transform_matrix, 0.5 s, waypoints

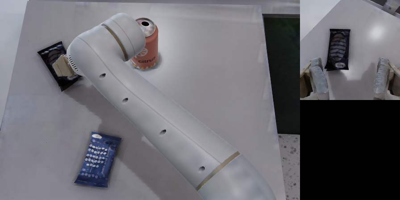R 776 193 63, 49 36 -80, 60 -80 1, 101. Camera 153 -10 926, 52 4 -85, 7 -100 0
matrix: 0.631 0.604 0.486 0.776 0.484 -0.797 0.362 0.193 0.606 0.007 -0.795 0.063; gripper: 0.101

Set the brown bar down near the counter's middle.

matrix: 0.640 0.583 0.500 0.807 0.460 -0.813 0.359 0.235 0.615 0.000 -0.788 0.039; gripper: 0.100
